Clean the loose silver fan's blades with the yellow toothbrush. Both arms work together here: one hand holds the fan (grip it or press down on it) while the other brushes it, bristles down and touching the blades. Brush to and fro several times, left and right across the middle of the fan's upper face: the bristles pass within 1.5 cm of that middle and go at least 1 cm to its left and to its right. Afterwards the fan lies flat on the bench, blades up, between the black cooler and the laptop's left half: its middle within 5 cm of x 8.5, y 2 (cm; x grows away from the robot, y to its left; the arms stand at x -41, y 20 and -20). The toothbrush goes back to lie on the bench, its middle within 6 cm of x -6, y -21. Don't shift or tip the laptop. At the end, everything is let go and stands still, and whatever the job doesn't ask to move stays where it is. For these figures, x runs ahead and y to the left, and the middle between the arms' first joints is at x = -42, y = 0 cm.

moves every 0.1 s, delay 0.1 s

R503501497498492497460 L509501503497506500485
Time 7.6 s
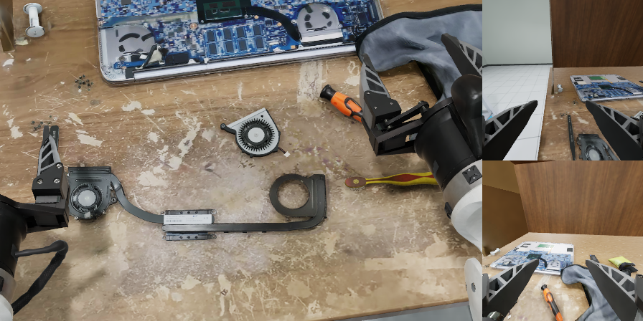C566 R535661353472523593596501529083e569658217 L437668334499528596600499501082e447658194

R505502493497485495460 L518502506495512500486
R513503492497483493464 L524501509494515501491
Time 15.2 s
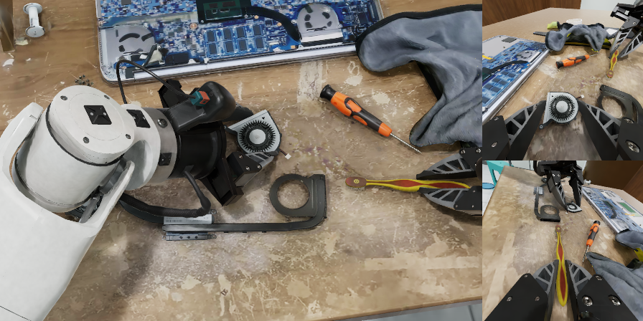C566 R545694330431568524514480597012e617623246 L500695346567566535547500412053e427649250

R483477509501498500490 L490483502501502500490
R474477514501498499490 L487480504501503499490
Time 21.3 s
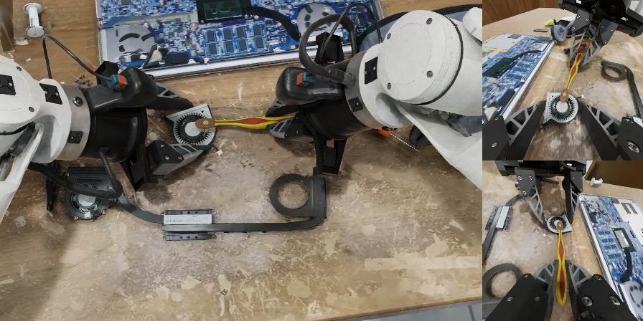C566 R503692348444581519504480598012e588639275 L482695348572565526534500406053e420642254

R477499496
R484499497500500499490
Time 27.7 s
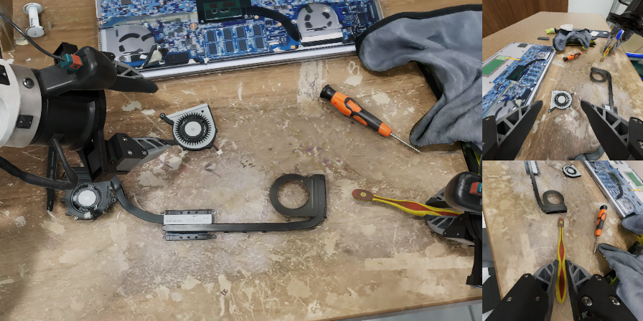C566 R546692321457585531527479594012e618621240 L474681345571566525533500406065e412638251

R501509499 L499497501
R500507498 L499497502
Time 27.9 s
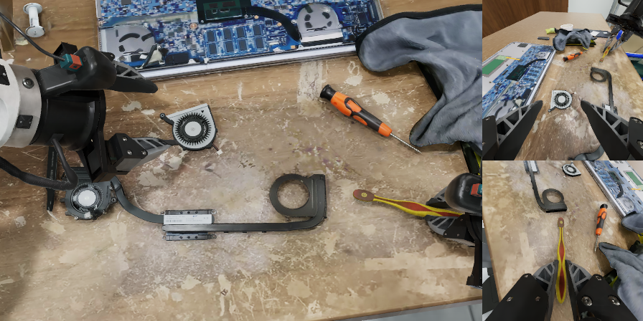C566 R546693321457585531527479594012e618621239 L474681345571566525533500406065e412638251

R500504499 L499497502
L500497501
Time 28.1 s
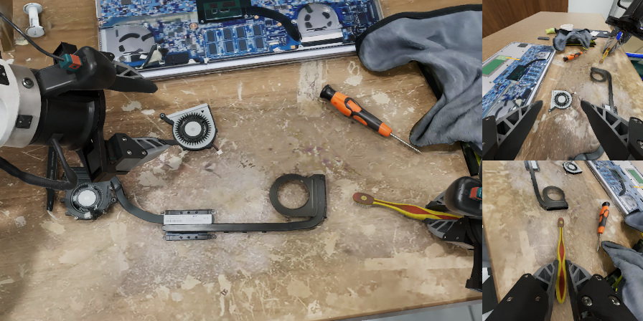C566 R546694321457585531527479594012e618622239 L474681345571566525533500406065e412638251

L500497501
L500497502
L499497502
L499497501
L500497501
L500497502
L499497502
L500497501
L500497501
L500497502
L499497502
L499497501
R500500500500500500521 L500497501
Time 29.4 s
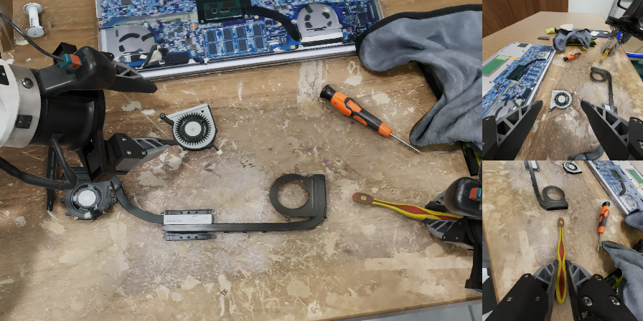C566 R546694321457585531527479594012e618622239 L474681345571566525533500406065e412638251

R500500500500500500521 L500497502
R500501499500500500517 L500497502
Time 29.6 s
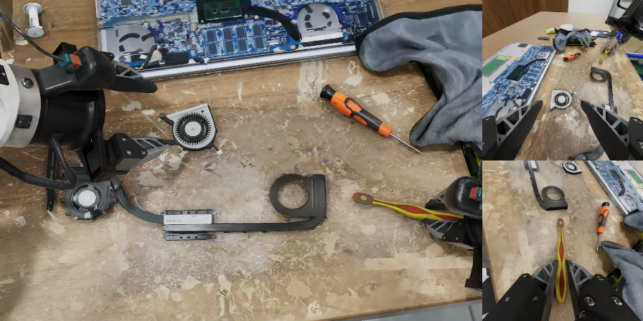C566 R546694322457585532527479594021e618622239 L474681345571566525533500406065e412638251

R500502497 L500497501
R499502497 L500497501
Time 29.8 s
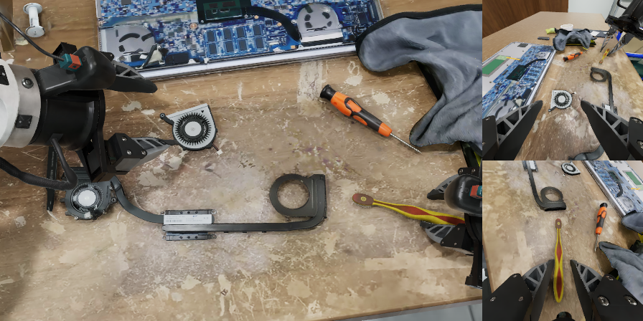C566 R546694322457584532527478594030e618622239 L474681345571566525533500406065e412638251

R499502496 L500497502
R500502496 L499497502
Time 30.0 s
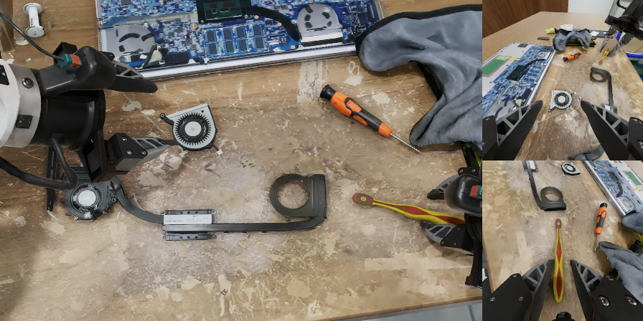C566 R546694322457584532527478594030e618622239 L474681345571566525533500406065e412638251

R500496496 L499497501
R500489497 L500497501
R501476498 L500497502
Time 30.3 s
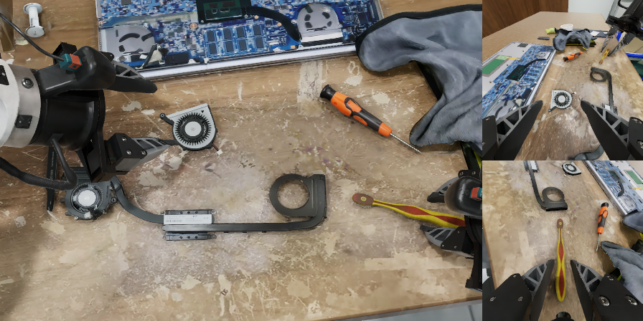C566 R546693321457585531527479594031e618621239 L474681345571566525533500406065e412638251

R502467500 L500497502
R505465498 L500497502
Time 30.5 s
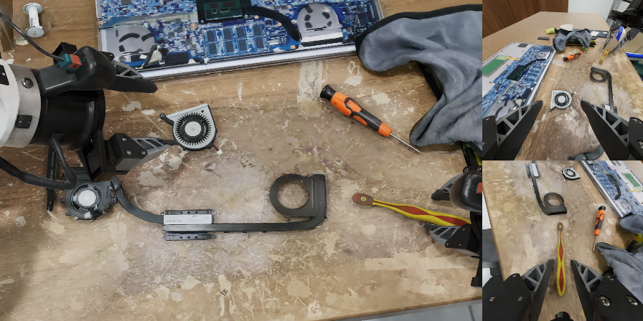C566 R547689320457585531527480594031e619619238 L474681345571566525533500406065e412638251

R508466496 L500497501
R506480498 L500497501
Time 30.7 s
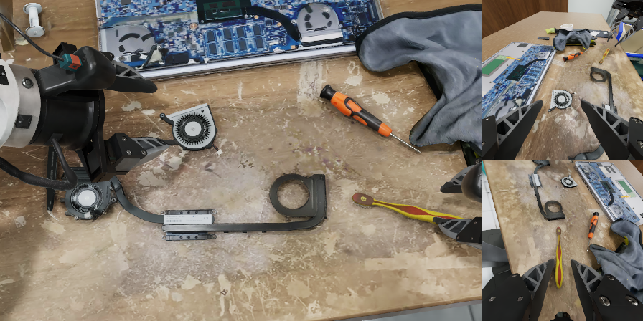C566 R548682320457585531527480594031e620616237 L474681345571566525533500406065e412638251

R502492500 L500498501
L499498501
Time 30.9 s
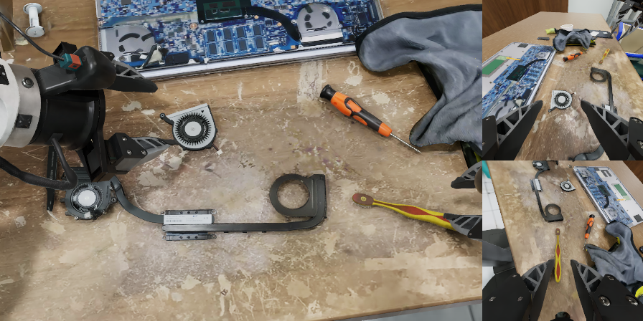C566 R549679319457585531527480594031e621615236 L474681345571566525533500406065e412638251

R500498501 L499498501
R500498501 L500498501
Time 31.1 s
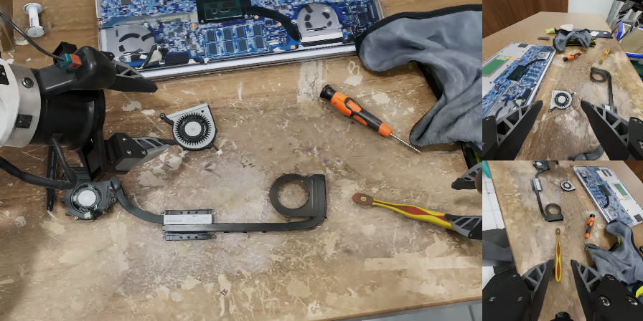C566 R549679319457585531527479594031e621615236 L474681345571566525533500406065e412638251

R499498501 L500498501
R499498501 L500498501
R499498501 L499498501
R500498501 L500498501
R500498501 L500498501
R500498501 L500498501
R500498501 L499498501
R500498501 L499498501
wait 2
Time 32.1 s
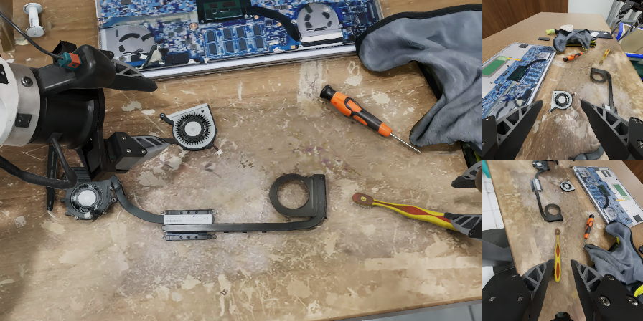C566 R549679319457585531527479594031e621615236 L474681345571566525533500406065e412638251

hold
hold
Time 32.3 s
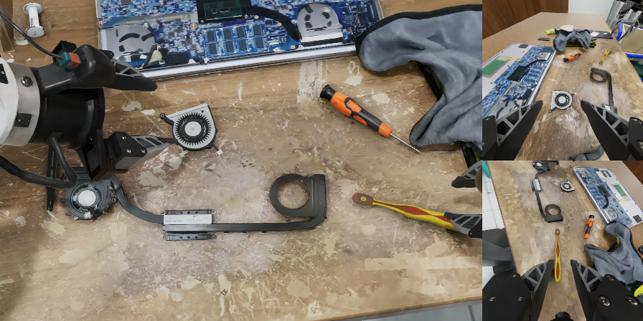C566 R549678319457585531527479594031e621615236 L474680345571566525533500406065e412638251

hold
hold
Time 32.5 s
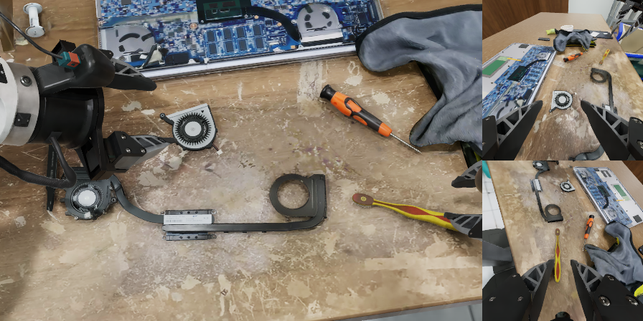C566 R549678319457585531527479594031e621615236 L474680345571566525533500406065e412638251

hold
hold
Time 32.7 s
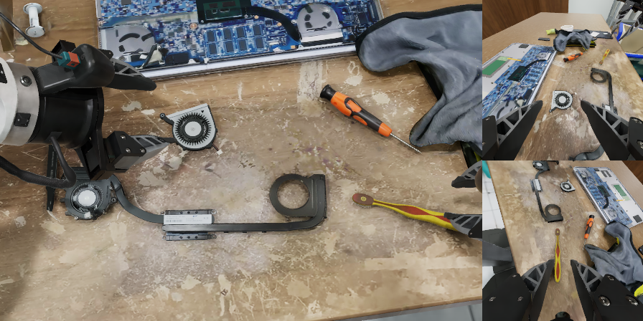C566 R549678319457585531527479594031e621615236 L474680345571566525533500406065e411638251

hold
hold
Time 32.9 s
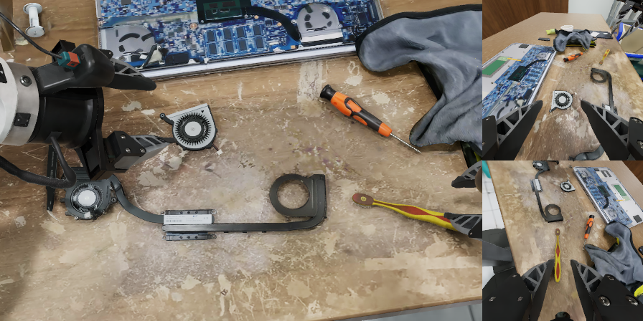C566 R549678319457585531527479594031e621615236 L474680345571566525533500406065e411638251

hold
hold
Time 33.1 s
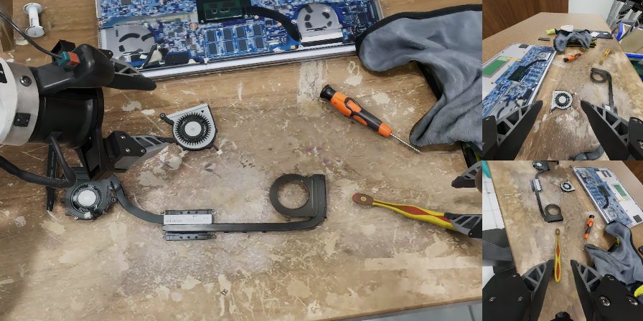C566 R549678319457585531527479594031e621615236 L474680345571566525533500406065e411638251

hold
hold
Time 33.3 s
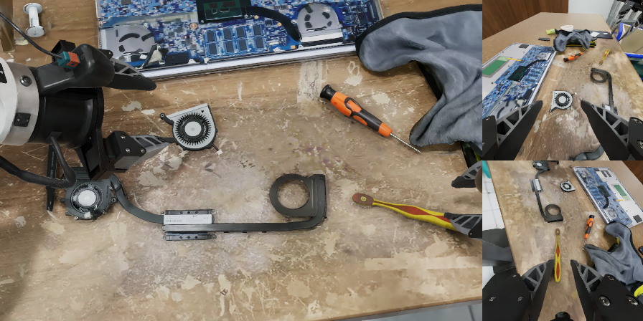C566 R549678319457585531527479594031e621615236 L474680345571566525533500406065e411638251

done
